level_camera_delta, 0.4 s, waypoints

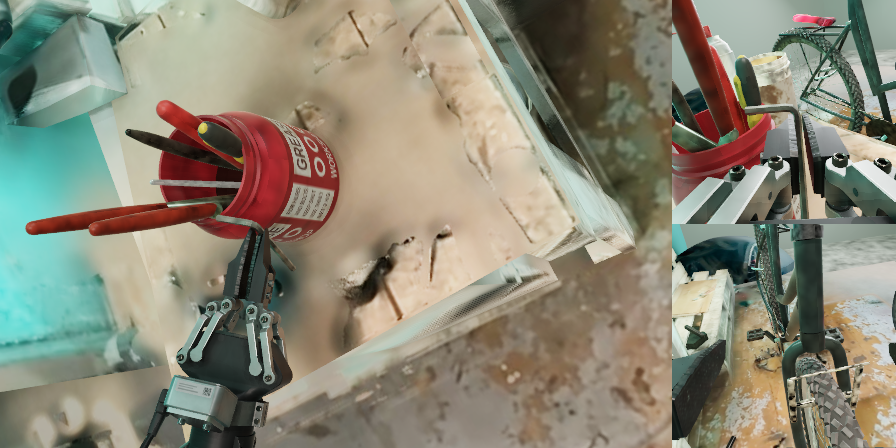R 325 459 -39, -24 28 93, 97 3 24, 100. L -351 529 25, 15 9 98, 97 16 -16, 6. Camera 689, -47 88 6, 88 47 0

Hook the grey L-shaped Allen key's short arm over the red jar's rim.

L508492524522490489494
